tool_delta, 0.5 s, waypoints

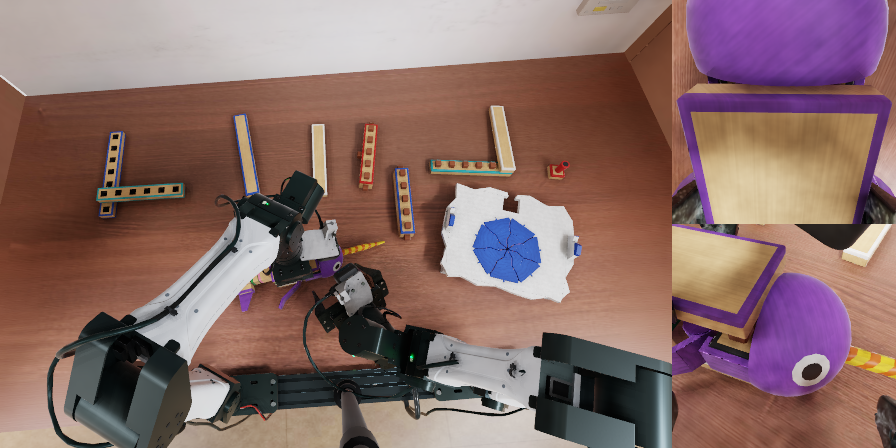R 3 719 124, -48 50 72, 83 0 56, 96. L -87 703 166, 1 100 2, 26 2 -97, 63. Camera 786, 0 95 32, 100 0 0

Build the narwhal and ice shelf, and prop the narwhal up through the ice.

R500500500500500500501 L501499506499500501459
